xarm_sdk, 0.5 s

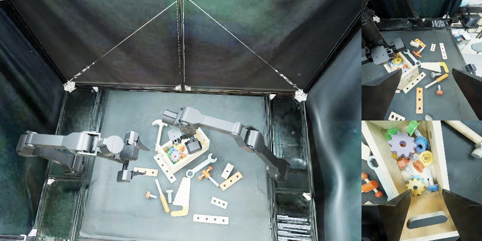R 137 -52 102, 1 1 -100, 93 38 1, 53. L -26 106 288, -6 -77 -64, -100 7 0, 86. Camera -302 -70 1373, 38 4 -92, 4 -100 -3
right.set_servo_cartesian([136.8, -51.6, 102.1, 179.5, -0.2, 112.1])
right.set_gripper_position(520)
left.set_servo_cartesian([-26.0, 105.6, 287.5, -180.0, -50.2, -94.3])
left.set_gripper_position(849)

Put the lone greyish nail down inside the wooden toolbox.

right.set_servo_cartesian([140.9, -62.2, 132.0, 178.4, -1.2, 112.1])
right.set_gripper_position(522)
